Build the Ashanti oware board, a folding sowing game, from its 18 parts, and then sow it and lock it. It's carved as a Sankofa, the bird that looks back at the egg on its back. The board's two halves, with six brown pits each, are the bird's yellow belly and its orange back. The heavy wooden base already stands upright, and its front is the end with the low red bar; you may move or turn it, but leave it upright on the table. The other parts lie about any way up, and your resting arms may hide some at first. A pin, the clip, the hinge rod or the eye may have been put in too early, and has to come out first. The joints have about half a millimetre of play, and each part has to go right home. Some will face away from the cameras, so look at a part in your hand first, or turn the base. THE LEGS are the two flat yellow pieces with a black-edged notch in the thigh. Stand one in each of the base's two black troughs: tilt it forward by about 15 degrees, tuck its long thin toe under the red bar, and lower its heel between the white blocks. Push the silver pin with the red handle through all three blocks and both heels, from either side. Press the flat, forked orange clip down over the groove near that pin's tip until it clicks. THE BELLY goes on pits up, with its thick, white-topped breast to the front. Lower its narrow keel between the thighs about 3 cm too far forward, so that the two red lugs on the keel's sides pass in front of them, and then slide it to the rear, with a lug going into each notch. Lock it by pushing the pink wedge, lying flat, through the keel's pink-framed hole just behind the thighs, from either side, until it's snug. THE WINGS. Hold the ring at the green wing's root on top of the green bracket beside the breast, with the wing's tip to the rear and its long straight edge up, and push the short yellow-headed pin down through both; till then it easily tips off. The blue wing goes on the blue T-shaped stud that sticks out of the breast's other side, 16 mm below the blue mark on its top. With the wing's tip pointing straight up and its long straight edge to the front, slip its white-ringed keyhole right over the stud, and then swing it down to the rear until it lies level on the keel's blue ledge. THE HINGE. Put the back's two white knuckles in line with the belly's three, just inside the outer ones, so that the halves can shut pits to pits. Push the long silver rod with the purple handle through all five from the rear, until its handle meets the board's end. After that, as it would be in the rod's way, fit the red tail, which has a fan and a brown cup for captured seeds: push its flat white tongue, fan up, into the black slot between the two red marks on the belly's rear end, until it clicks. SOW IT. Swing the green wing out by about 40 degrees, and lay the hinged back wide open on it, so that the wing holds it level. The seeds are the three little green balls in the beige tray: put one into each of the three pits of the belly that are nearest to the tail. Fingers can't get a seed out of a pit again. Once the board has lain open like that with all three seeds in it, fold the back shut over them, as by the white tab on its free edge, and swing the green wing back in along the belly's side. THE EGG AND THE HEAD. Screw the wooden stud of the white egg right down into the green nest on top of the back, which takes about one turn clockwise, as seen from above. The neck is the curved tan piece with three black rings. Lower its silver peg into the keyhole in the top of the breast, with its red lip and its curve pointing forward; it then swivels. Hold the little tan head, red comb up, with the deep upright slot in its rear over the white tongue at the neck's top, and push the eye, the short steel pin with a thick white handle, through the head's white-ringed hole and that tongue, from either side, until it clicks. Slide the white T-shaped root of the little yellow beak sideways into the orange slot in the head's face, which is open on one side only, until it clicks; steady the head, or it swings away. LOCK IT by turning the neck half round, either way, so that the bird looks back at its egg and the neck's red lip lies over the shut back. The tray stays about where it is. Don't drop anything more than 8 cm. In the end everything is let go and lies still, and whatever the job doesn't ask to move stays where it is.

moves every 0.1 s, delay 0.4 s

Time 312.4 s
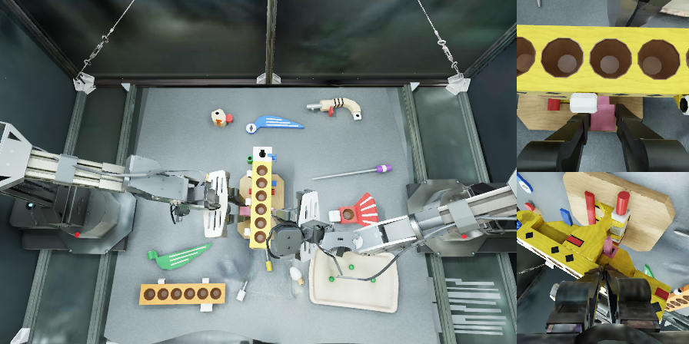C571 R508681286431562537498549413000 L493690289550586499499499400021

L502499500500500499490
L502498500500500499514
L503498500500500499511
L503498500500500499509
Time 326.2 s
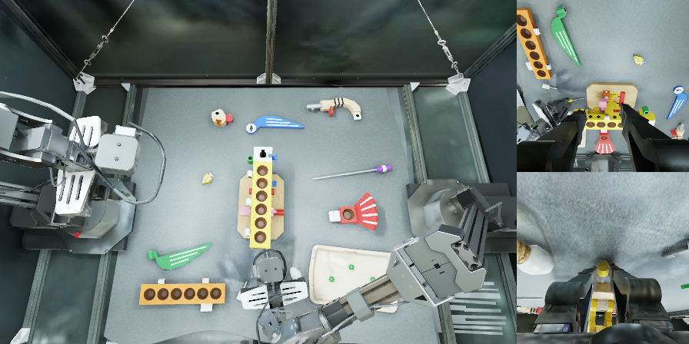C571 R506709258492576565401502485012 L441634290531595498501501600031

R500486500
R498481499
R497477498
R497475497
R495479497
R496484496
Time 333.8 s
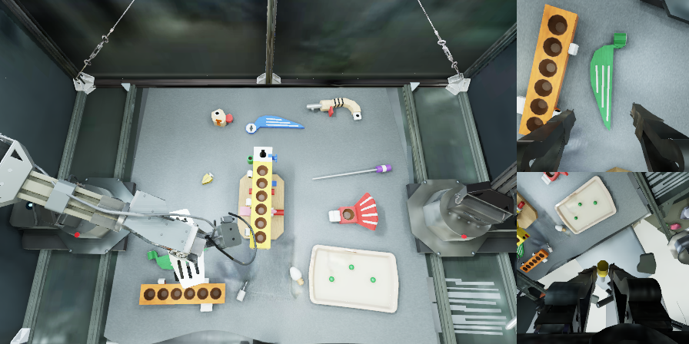C571 R593613244474594480579509440012 L455682263476597496471496596054

R499531491502498495490
R498528491503499495490
R497521491503499496490
R497520491503500496490
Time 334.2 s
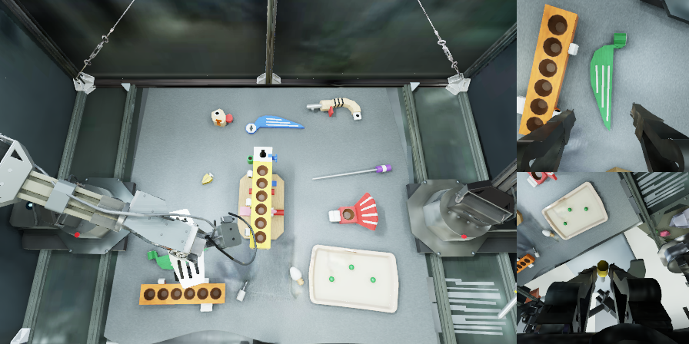C571 R596622246478594475583504444012 L455682263476597496471496596054

R497520492503500496490
R497520492503499496490
R496520492503499496490
R497520492503500496490
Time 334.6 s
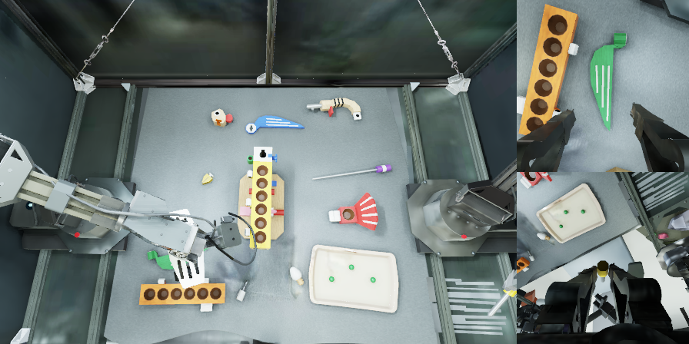C571 R596627246479594475583503444012 L455682263476597496471496596054

R497520492503500496490
R497517492503499496490
R497514491503500496490
R498512491503500496490
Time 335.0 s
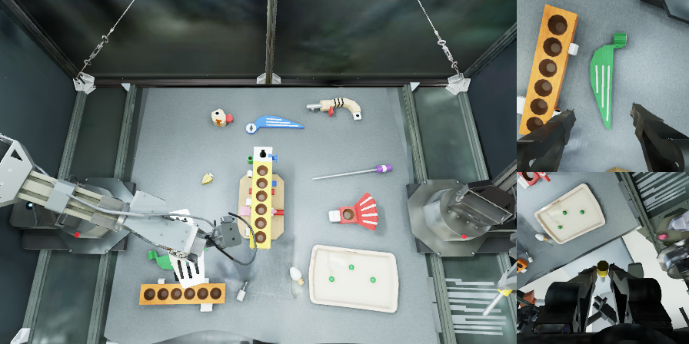C571 R596629246479594474583503444012 L455682263476597496471496596054

R498512491504500496490
R498512492504499496490
R498512492503499496490
R499510493502499497490
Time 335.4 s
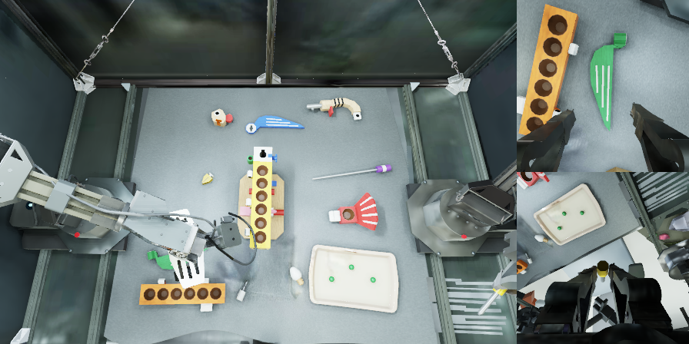C571 R596631246479594474583503444012 L455682263476597496471496596054

R499506496
R499503498
hold
hold
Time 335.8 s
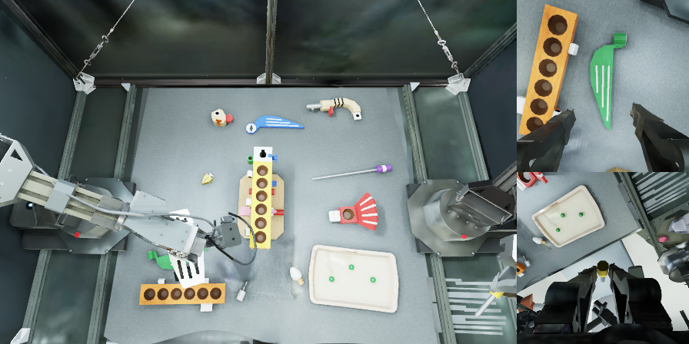C571 R595633244482595476583502444012 L455682263476597496471496596054

hold
hold
L499504499501499501500
L498509498501498503500
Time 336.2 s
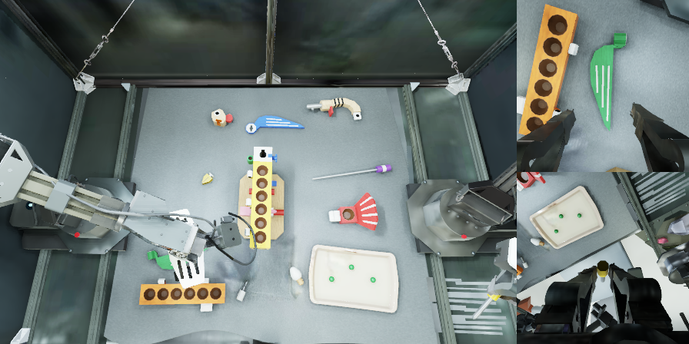C571 R595634244483596476583501445012 L455682263476597496471496596054

L496518496502498504500
L494526496502499504500
L492532495502499504500
L490536496502498504500
L489535498502498504500
L490532498501499503500
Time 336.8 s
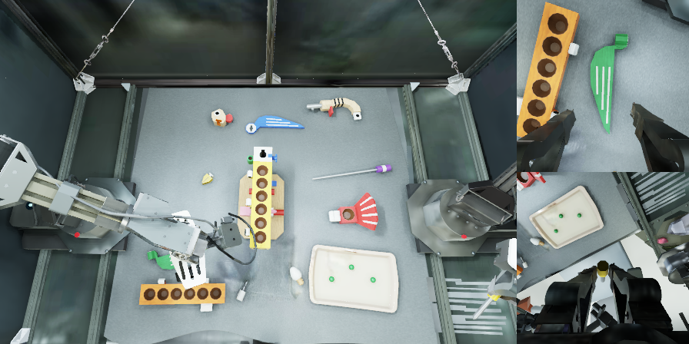C571 R595634244483596476583501445012 L454686262474597497469494595054

L493522500
L493518500
L492518501
L493515500
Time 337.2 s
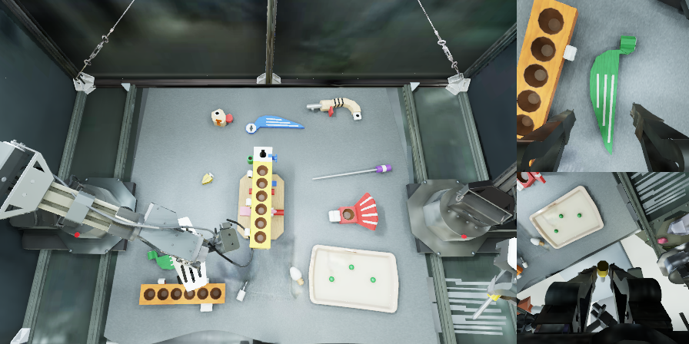C571 R595634244483596476583501445012 L451697261472596498467492594054

L494514500
L494514500
L493513501
L494511501
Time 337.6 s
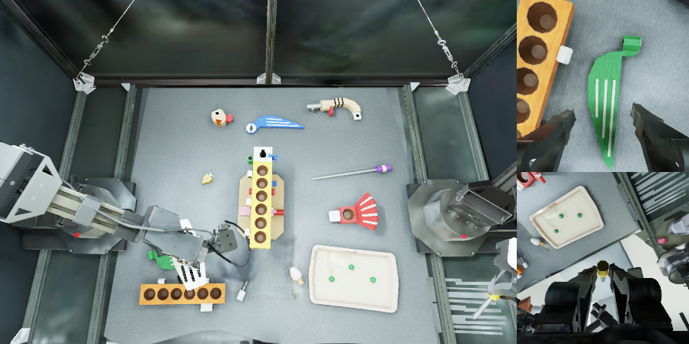C571 R595634244483596476583501445012 L450701261472596498467492594054

L494511500
L495510500
L494511500
L494511500
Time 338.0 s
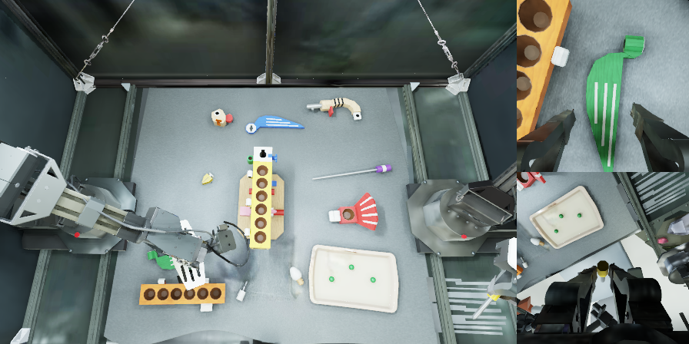C571 R595634244483596476583501445012 L449704261472596498467492594054

L494510500
L495507501
L495505501
L496504501
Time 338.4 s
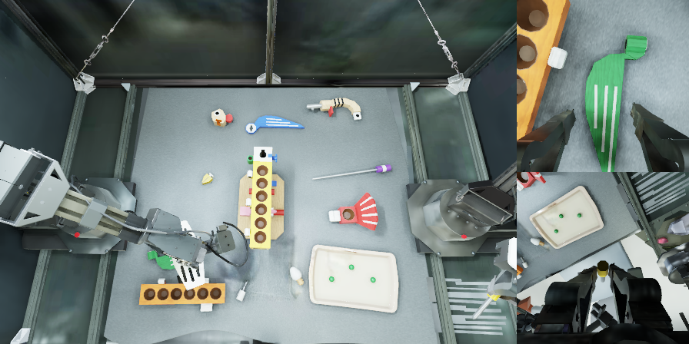C571 R595634244483596476583501445012 L448707261472596498466492594054

L496504500
L496504500
L497503500
L498502500
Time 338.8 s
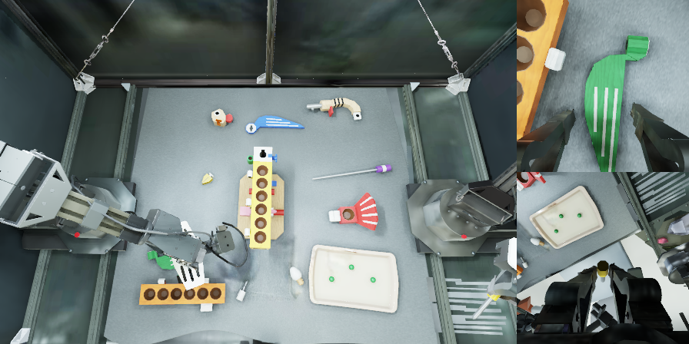C571 R595634244483596476583501445012 L448707261472596498466492594054

hold
hold
hold
hold
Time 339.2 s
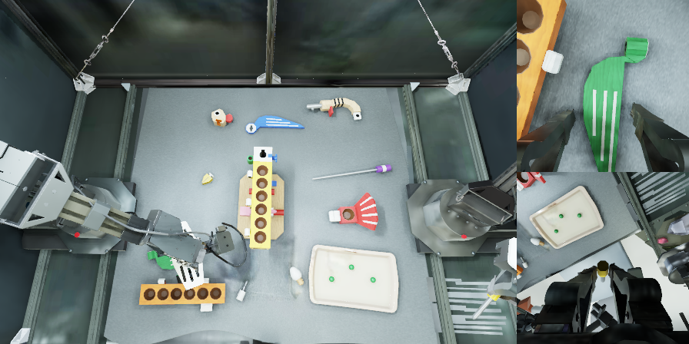C571 R595634244483596476583501445012 L447708261470596498467491594054

L499500500500501500460
L499500500500500500460
L500500500500500500460
L501500500500500500464
L500500500500500500464
L500500500500500500464
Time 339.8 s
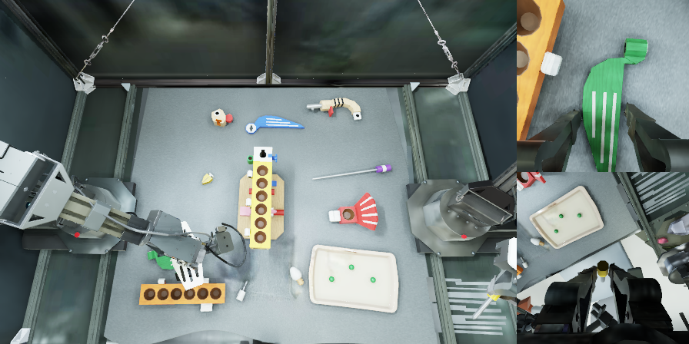C571 R595634244483596476583501445012 L447708261470595499468491594037

L501495500
L501491500
L501486500
L503482499
L505480499
L506480498
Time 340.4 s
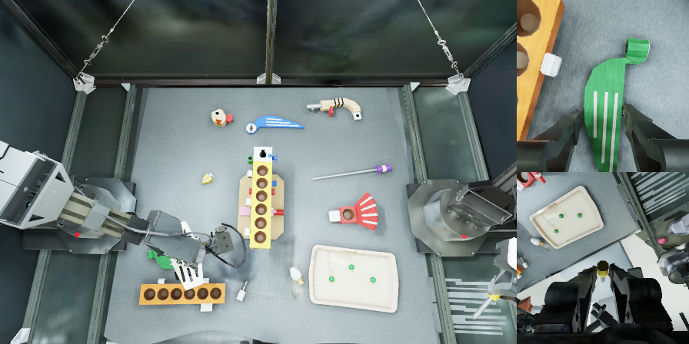C571 R595634244483596476583501445012 L446708261469595499468491594037

L506485498
L507490498
L507493498
L506495498
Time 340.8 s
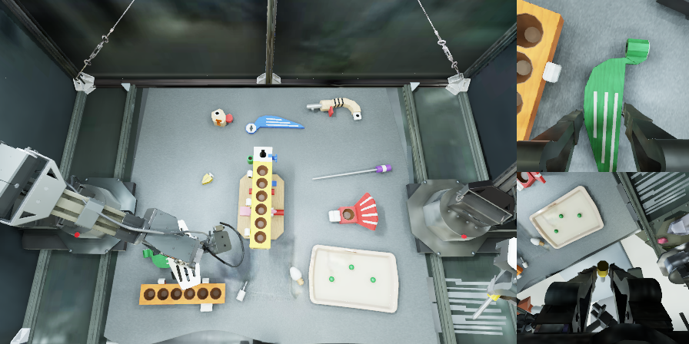C571 R595634244483596476583501445012 L445703261468595499468490594037

L506495498
L507495498
L504496499
L503497499
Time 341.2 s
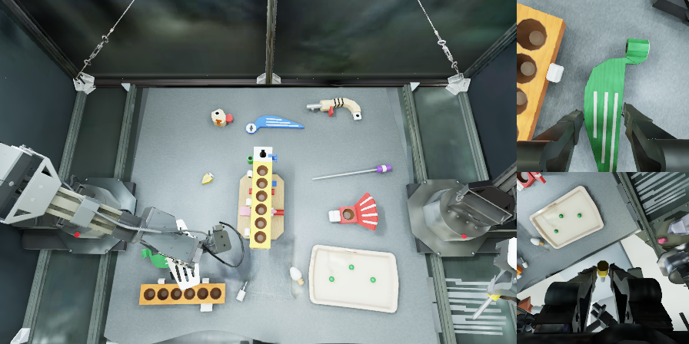C571 R595634244483596476583501445012 L445702261468595499468490594037

L502499500
hold
hold
hold
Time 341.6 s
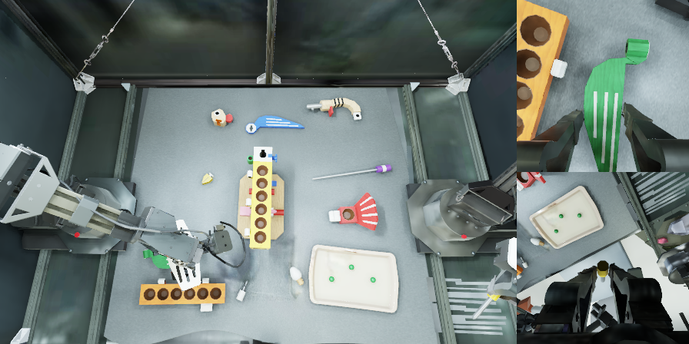C571 R595634244483596476583501445012 L447701261470595499468491594037

L500493500500499501490
L501485500500497501490
L500481502499493502490
L499481503499489504490
L498483505498484506490
L497485505498481507490
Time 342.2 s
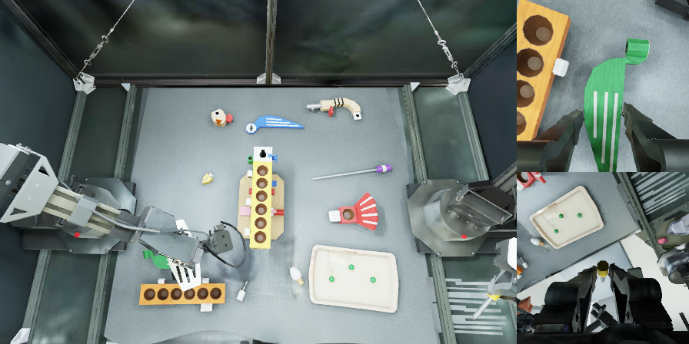C571 R595634244483596476583501445012 L447699261470595499467491594037

L496487505497480508490
L496488505497479508490
L497490504497478508490
L496492504497478509490
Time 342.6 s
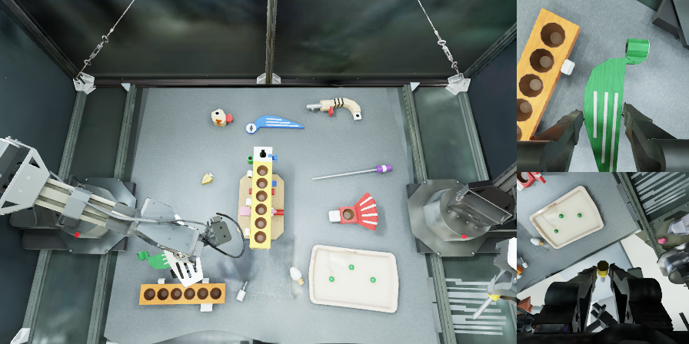C571 R595634244483596476583501445012 L446693262465593492453490587037

R499494500500503499490 L497493503496478509490
R497488499500505498490 L496493503496478510490
R493484496498509497490 L495494503496478510490
R489482494497512496490 L494495502496479511490
